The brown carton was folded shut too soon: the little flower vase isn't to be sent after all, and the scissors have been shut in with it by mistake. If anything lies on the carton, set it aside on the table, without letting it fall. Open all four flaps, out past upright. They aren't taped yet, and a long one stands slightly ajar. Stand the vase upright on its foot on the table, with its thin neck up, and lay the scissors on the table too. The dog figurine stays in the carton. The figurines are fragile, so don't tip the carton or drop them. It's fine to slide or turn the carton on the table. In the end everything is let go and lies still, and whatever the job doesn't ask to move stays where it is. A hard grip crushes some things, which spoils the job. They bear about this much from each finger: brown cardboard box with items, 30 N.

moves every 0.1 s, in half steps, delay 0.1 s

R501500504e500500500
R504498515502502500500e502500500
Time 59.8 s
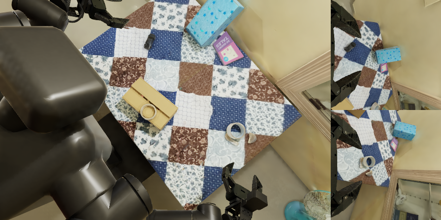C579 R581708235540558571586504449095e470664193 L465676386575559528536500407095e372663310

R509496534504504499500e504500503
R511494550506504499500e506502503
R508496566506504501500e508502503
R506496580506504503500e510502503
R500498593508504503500e512502504
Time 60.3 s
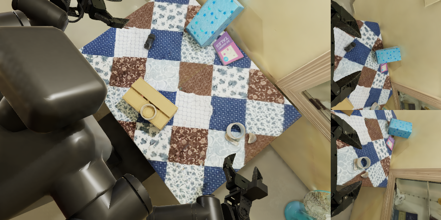C579 R583708245543555571583507445095e471665194 L465676386575559528536500407095e372663310

R491502600507506505500e510502503
R476510606505504509500e510502503
R459516611500502512500e511502506
R442522613498500514500e511502506
R424526612496498516500e509502505
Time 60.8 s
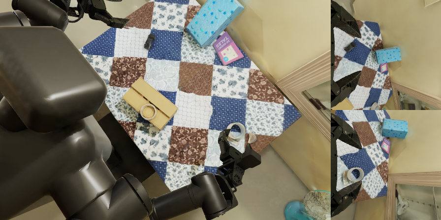C579 R576712273542557570578516440095e473665195 L465676386575559528536500407095e372663310

R405534605491496517500e509502505
R386536596485492516500e510502503
R370538583481488515500e508502503
R358536569480484513500e508500503
R350534552478482513500e506500503
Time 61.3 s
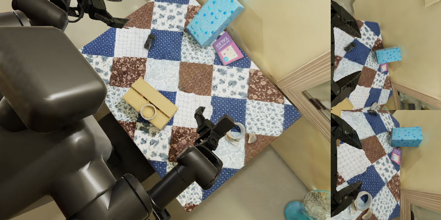C579 R551721293531571563578519441095e475665196 L465676386575559528536500407095e372663310

R347530533476478510500e506500503
R352522518475474504500e504500503
R358518504475474502500e504500501
R367512494478472501500e504500501
R383506484478472497500e504500501
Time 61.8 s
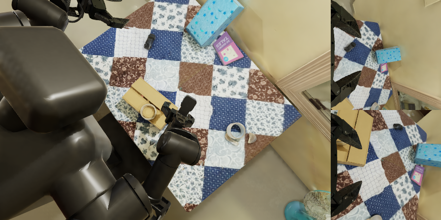C579 R513729298514586549587512453095e476665196 L465676386575559528536500407095e372663310

R396500480483474495500e502500500
R412498480485474494500e502500498
R429498477487478494500e502500498
R446494484493482495500e502500498
R464496486495486495500e500500498
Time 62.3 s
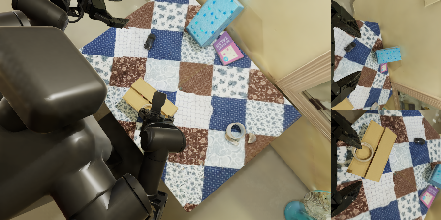C579 R490729292509592538596502471095e476665196 L465676386575559528536500407095e372663310

R477498490496492497500e500500500
R490498497e502500500
hold
hold
hold
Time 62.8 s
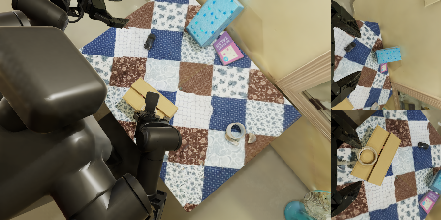C579 R486729291509593537597500476095e476665196 L465676386575559528536500407095e372663310

hold
R501514504500498500478
R501528506500498500478
R503536505498500500460
R501536504498500500469
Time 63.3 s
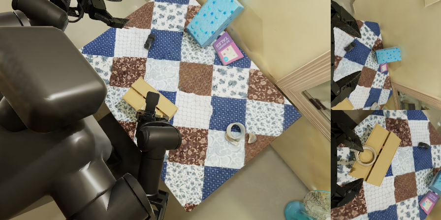C579 R486732292509592537597500476076e479665196 L465676386575559528536500407095e372663310

R501534506500500500460e541494498
R501536504498498500472e545494499
R510538500496498497482
R505534507500500500493
R502522502500500500468
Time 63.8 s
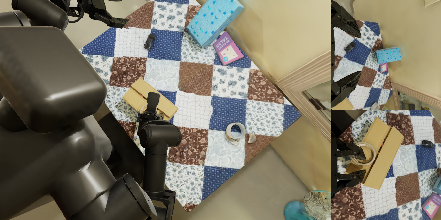C579 R487740294509593537597500477032e485664196 L465676386575559528536500407095e372663310

R502510498498500500469
R500502500500500500479
R500502500500500500494
R500502500500500500494
R498502500500500500494
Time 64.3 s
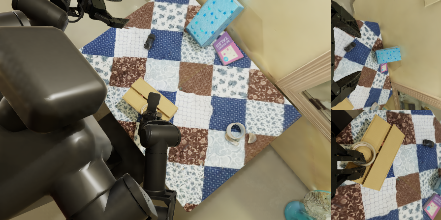C579 R487742294509593537597500477007e486664196 L465676386575559528536500407095e372663310

R493472493
R488440486
R490454497
R497484504e506498499
Re514498500
R504502499
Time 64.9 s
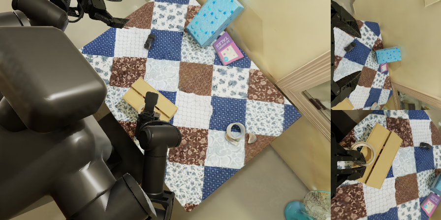C579 R485735292509593537597500477007e484664195 L465676386575559528536500407095e372663310

hold
hold
hold
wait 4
R533498471500504500494
R563498443500508500494
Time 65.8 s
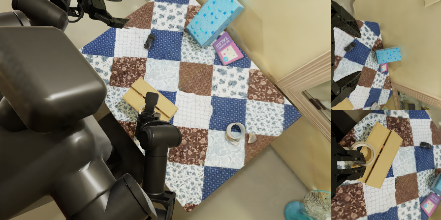C579 R486735291508593537597501476007e486663193 L465676386575559528536500407095e371663309

R593498419498512498494 L509526467505512505500
R597498410498514500494 L519554432511524510500
R602498404498514498494e553430415 L521582404510530516496
R600498404498514498494e551422419 L522588394509534518495e425450488
R602500400496512497494 L523590390510536516493e429450511
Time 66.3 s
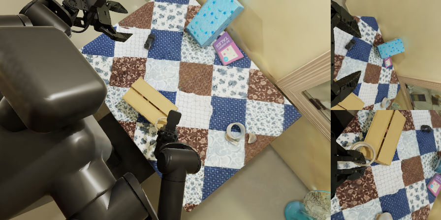C579 R508734273512592537594501465007e496651176 L469685374575562522520511403094e364658305

R600500402496512497494 L521590390510536516495
R598504400496514499494 L521592390509536518495
R596506399496514499494 L525586389511536518500
R582546413496510499494 L525584391512536516495
R564584429496508499494 L527580389512536514500
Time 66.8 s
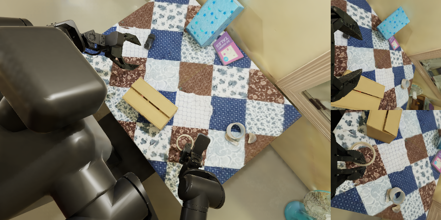C579 R533735251517592535589501455007e503634163 L475707349570571508487523404087e354651312

R527614458498506502494 L527582393512536514495
R506624489 L529580391512536514500
R493606505 L530578397514536514495
R497582508 L530578395512536514500
R501554508 L527572403512534514495
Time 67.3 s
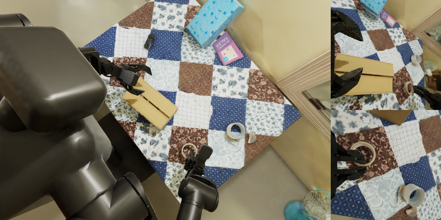C579 R539764243518593533588500452007e500642168 L482730321560580496452531418080e362656322

R499538506 L526566409512530512500
R501516508500500500522 L518536446505518507500
R499504506500500500522 L507512479500506502500
R501498506500500500518 L504500503
R499500504500500500508
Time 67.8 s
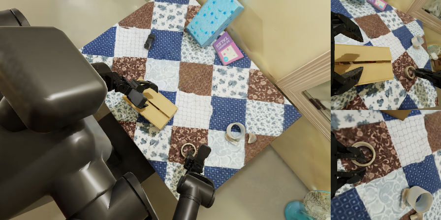C579 R539768243518593533588500452023e499646171 L485738309554584492440532427077e371661323

R499498504
R499498504
hold
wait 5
R500468500 L507514507
R500436500 L512528516
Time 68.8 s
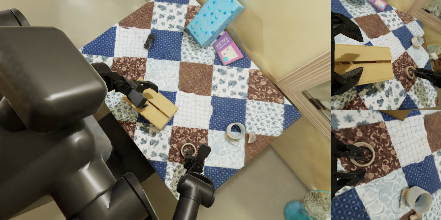C579 R538766244517593533588501452028e498645170 L485739309554584491439532427077e372661323

R499412508498502490510 L514524524
R492404513495506483510 L514516524
R471398534494512475530 L517506523
R467396545492518462526 L518500527
R453408556495516469535 L518488525
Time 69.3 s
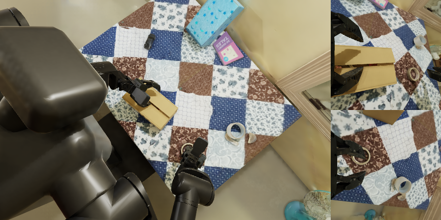C579 R538744248537590525582482446047e496641165 L488743313554584491439532427077e374662324

R458420552496516473523 L515478521
R477456533498508486515 L518466525
R485490520502502498506 L520460529
L528456541
L533456546
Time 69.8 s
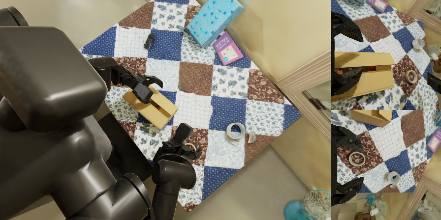C579 R532731255552583518573467440076e485649170 L491737316553584490439530427077e377663327

L549466566
L559480580
L564508587
L563528580
L547546566
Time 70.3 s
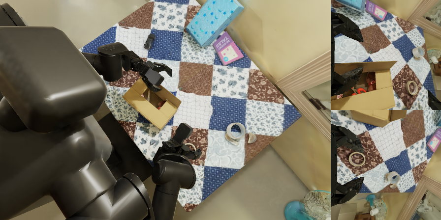C579 R532731255552583518573467440076e485649170 L503735330554584491439531427077e386664333

L536552554
L494514501491498509500
L458470457479498519500
L439464420468500523500
L425484408463500529500
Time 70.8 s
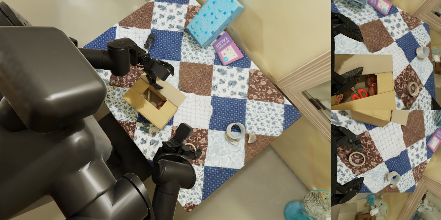C579 R532731255552583518573467440076e485649170 L502739330546587482437517424077e392665334

L420496405463500531500
L422498403463500529500
L425498406465500529500
L429500412465500527500
L458526443482500513500
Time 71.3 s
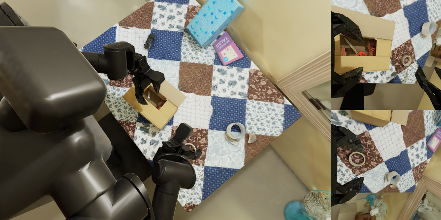C579 R532731255552583518573467440076e485649170 L482738305521585452438474426077e390665331

L477558476495500505500
L484552485
L485538490
L484516483
L479506479
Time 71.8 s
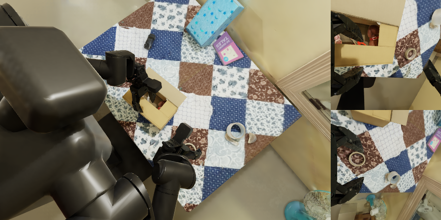C579 R532731255552583518573467440076e485649170 L476747298517583447439467428077e388666327

L486484486
L489468490
L490454488496500501500
L486448484493500505500
L478444474488500510500
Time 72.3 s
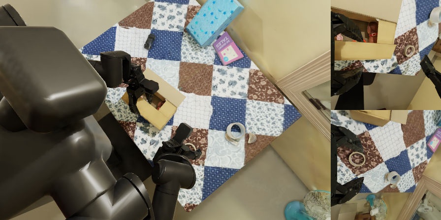C579 R532731255552583518573467440076e485649170 L473741294517583446441465428077e385666327

L475438468486502512500
L463452454484502512500
L453468440482500511500
L442498432481500515500
L444518433484500514500
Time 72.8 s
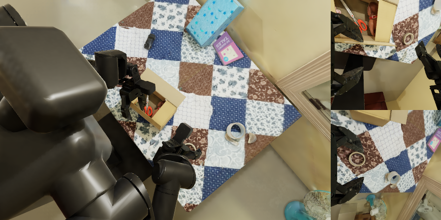C579 R532731255552583518573467440076e485649170 L464730283508576435445449434077e383665327

L452538442490500511500
L459548453495500505500
L478502513
L492450568
L508436631507494491500
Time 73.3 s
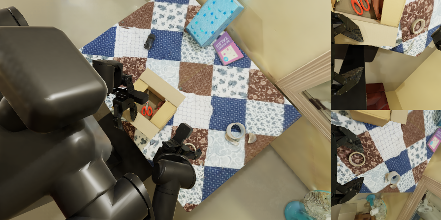C579 R532731255552583518573467440076e485650170 L454733275502570429449440439077e377664323

L505440651511490483500
R476504527 L491460665516482476492
R451508553 L482476667521478471492
R425512582 L470486667520478473489
R419514591 L470486667520478473492
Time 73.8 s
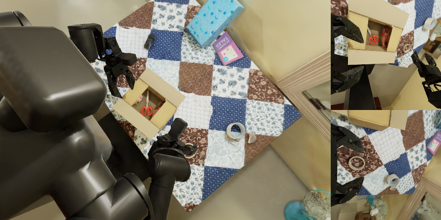C579 R526732261553583517572466440076e481654176 L454721313525575439446459427070e363654330

R412514596 L470488671520476473490e449468462
R414514596 L470486669518476472493e467482463
R414514596 L470486669519476470491
R413514594 L472484672521476471494
R420512589 L474486654518478474492
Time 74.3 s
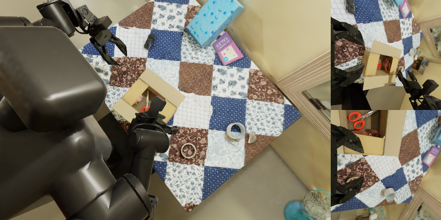C579 R505736283553583517572466440076e470665194 L449717354556572458453487413058e353648324

R425510582 L479486638516480476494
R456504548 L488492581510488487500
R483502518 L495496532503494496500
L501496506
L501498504
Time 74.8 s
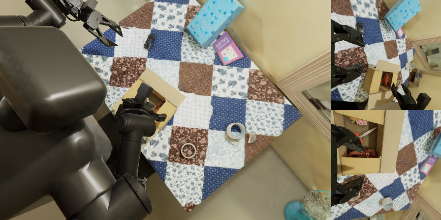C579 R494738296552583518573467440076e464667206 L445715375569567471461499408051e354649325

L501498504
L499498504
hold
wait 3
R505528495500498502500
R508556487500496502500
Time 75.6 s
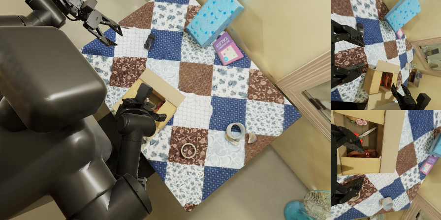C579 R494739296552583519573468440076e464667206 L445715376569567471462500408051e354649325

R513554480
R513538482
R519516485e539500486
R523506479e543498480
R527484484
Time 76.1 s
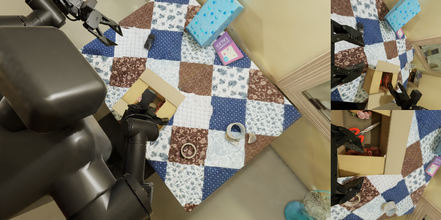C579 R497748292551584519574469441076e470667203 L445715376569567471462500408051e354649325

R513466492
R513454492
R516450488
R528448478
R537446471
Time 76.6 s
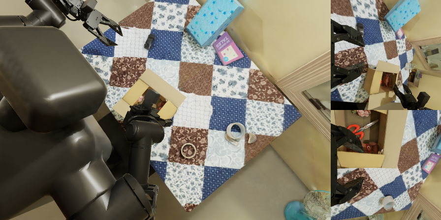C579 R501738289551584519575468441076e474666198 L445715376569567471462500408051e354649325

R556462454
R569478444
R574506437
R572526440
R561542447
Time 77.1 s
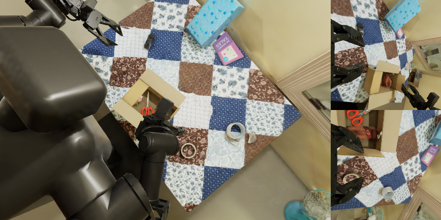C579 R515734279551584520574469441076e480663190 L445715376569567471462500408051e354649325

R550552453
R490520497503494507500
R438484537510488516500
R402474570519482521500
R393482577521480523500
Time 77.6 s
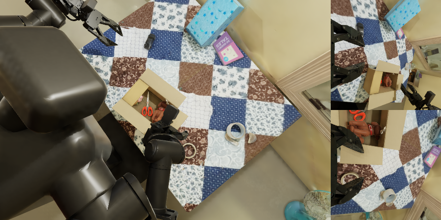C579 R512738280542586529581479444076e485660185 L445715376569567471462500408051e354649325

R387492578520480525500
R390496582520482525500e484512522
R391500580520482525500e484514526
R391502578520482525500
R391504576519480523500
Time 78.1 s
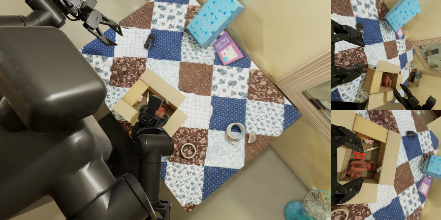C579 R484737301515585550590509458076e482662190 L445715376569567471462500408051e354649325

R391504576519480523500
R395502575519482523500
R402502570517482523500
R436530545510490514500
R472556522
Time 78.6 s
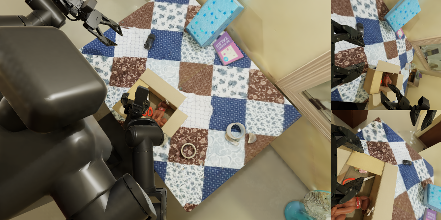C579 R461739318492577563592531474076e481666198 L445715376569567471462500408051e354649325

R479556507
R478536511
R475516518
R473504520
R479482517
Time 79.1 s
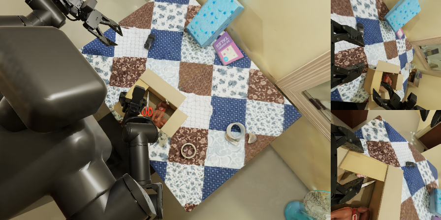C579 R456748321492578563592531474076e478667203 L445715376569567471462500408051e354649325

R486466510
R484446512505498507500
R482438513510500512500e516496486
R473436518515500519500e517496482
R466436523519498521500
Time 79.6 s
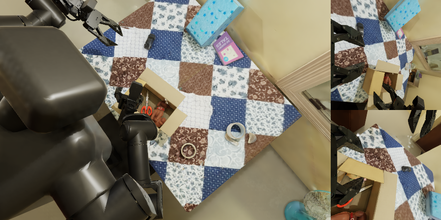C579 R452738324487574566590537476077e478667203 L445715376569567471462500408051e354649325

R450448539520500525500
R438464547520500527500
R428496548518500527500
R428518548518500525500
R438542535510500516500
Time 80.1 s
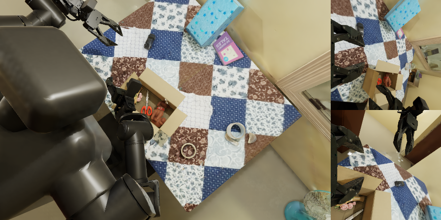C579 R438729337471553580577562487077e476667205 L445715376569567471462500408051e354649325

R449552529503500509500e483506548
R479506507e510502516
R512458488
R527440484
R527448484
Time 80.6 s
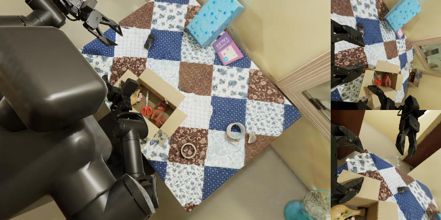C579 R434730338469551580575565487077e475668208 L445715376569567471462500408051e354649325

R514472488
R505492495
R497500495
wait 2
Re504500501
R498502500498498502500e513500506
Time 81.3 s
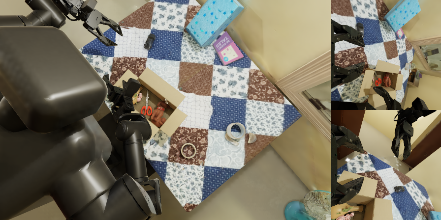C579 R436725336469551580575565487077e478667205 L445715376569567471462500408051e354649325

R498502502495496503500e528500516
R500506500491494505500e541500522
R501512494487492506500e552498528
R507516491485492506500e564494532
R514522486481492505500e571490535
